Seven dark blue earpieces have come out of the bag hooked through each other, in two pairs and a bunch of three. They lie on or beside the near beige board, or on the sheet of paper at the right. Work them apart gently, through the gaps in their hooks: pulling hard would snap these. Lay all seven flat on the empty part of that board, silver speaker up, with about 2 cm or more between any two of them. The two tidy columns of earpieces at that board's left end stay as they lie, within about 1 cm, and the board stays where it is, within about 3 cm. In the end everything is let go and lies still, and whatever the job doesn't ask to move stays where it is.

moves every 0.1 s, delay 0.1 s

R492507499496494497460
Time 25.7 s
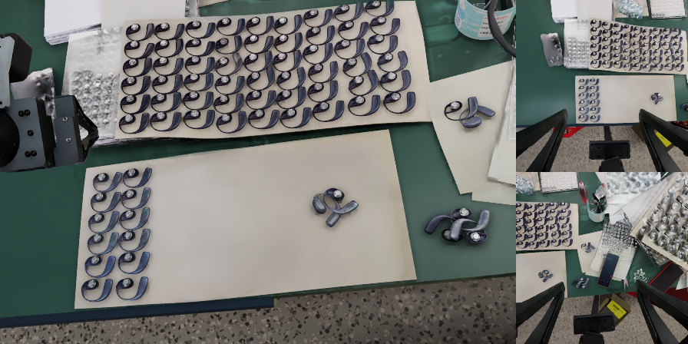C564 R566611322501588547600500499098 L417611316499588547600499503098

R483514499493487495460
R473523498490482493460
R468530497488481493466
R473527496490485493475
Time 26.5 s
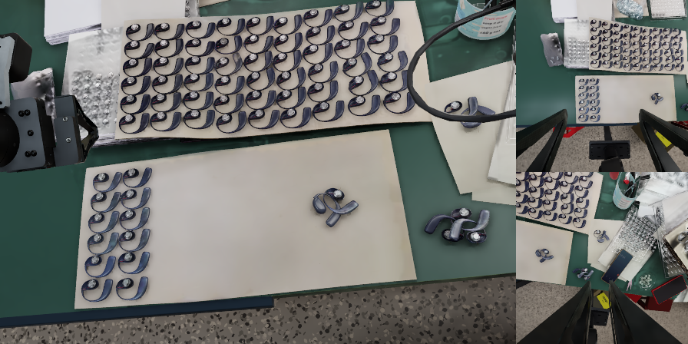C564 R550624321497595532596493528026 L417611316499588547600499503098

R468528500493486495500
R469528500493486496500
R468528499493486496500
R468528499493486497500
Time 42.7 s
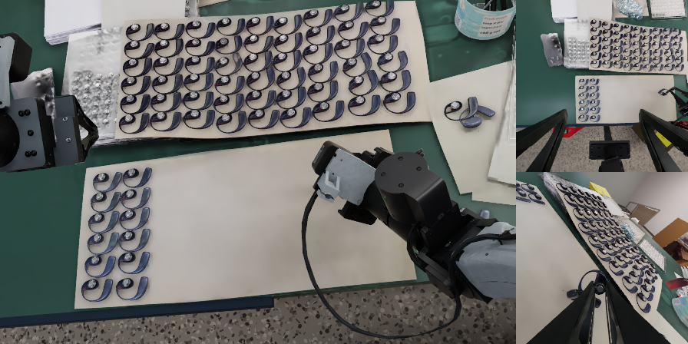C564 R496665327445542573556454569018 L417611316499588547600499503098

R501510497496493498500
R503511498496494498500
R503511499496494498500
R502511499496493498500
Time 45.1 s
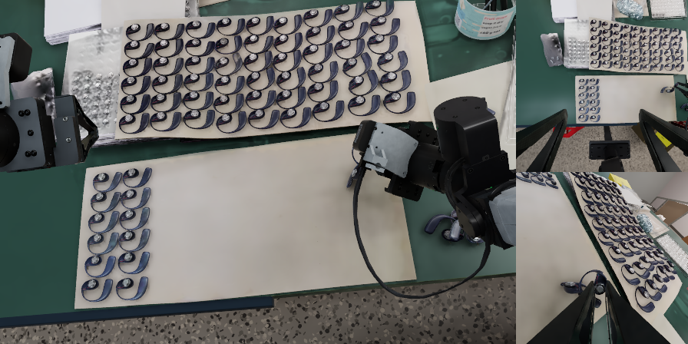C564 R508672333434552554540463584018 L417611316499588547600499503098

R501512495494493499500
R502512495494493500500
R504512497494493500500
R505512498494493500500
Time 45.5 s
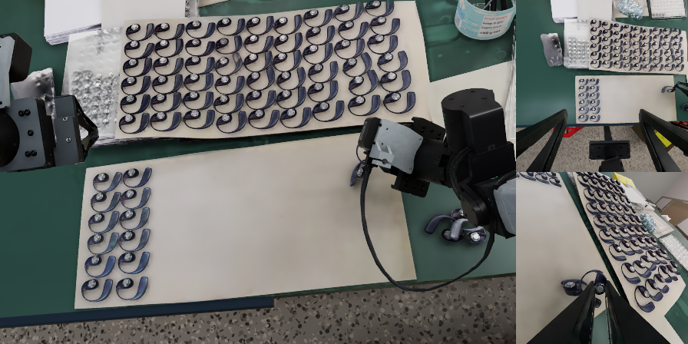C564 R509673334433554551537465586018 L417611316499588547600499503098

R504511497494492500500
R501510495494493500500
R501511494494493500500
R502512494493493500500
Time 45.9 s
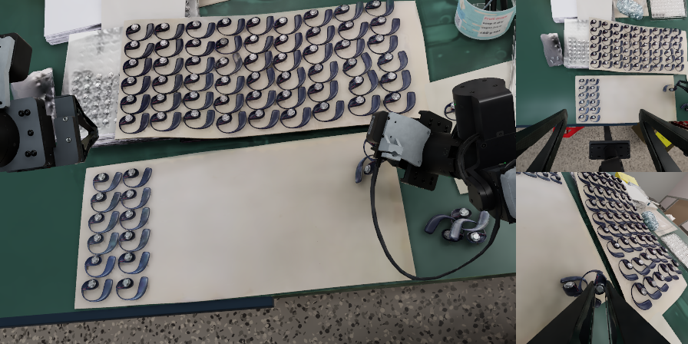C564 R511673335431555548534466588017 L417611316499588547600499503098

R504513496493493500500
R505512496493493500500
R504512495493492500500
R501511493493493500500
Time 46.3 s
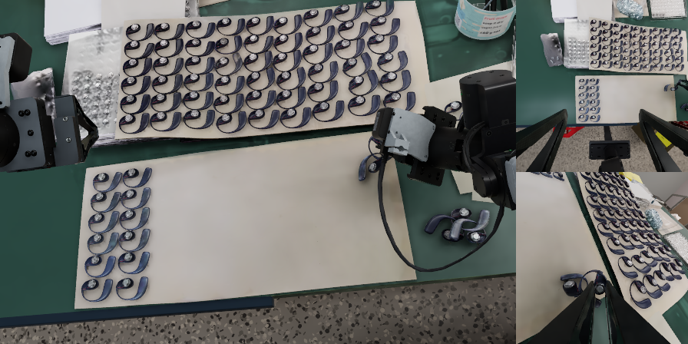C564 R513674336431557545531467589017 L417611316499588547600499503098

R501511493493493501500
R502511493493493501500
R504512495493494501500
R504511496494494501500
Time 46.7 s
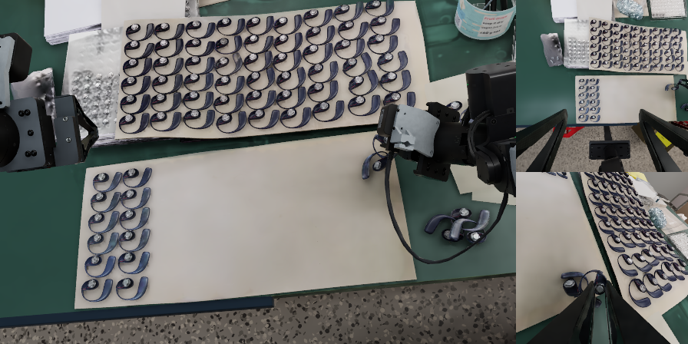C564 R516675337430558541527469591017 L417611316499588547600499503098

R503511495494493501500
R503511494494493501500
R501510493494494501500
R498509491494495502500
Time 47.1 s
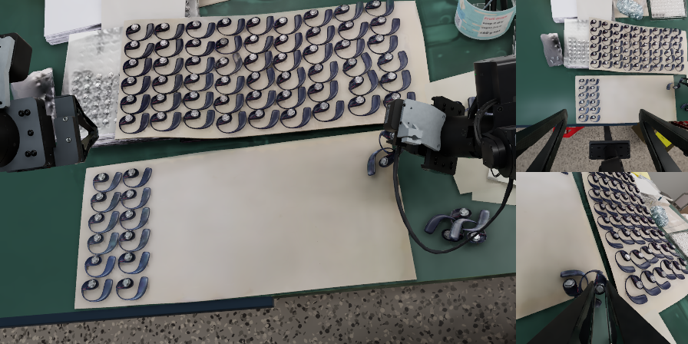C564 R518676339429559539524469592017 L417611316499588547600499503098

R496508490494496502500
R496508491494497503500
R497508492494497503500
R497508492495497503500
